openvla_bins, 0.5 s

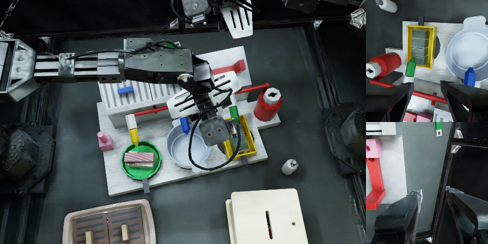R 85 -238 709, -23 5 97, -23 -97 0, 29. L 70 -29 702, 31 33 89, -90 39 17, 37. Camera 805, -2 -42 -91

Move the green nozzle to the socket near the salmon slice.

128 128 128 128 128 128 117 148 124 143 135 143 147 152
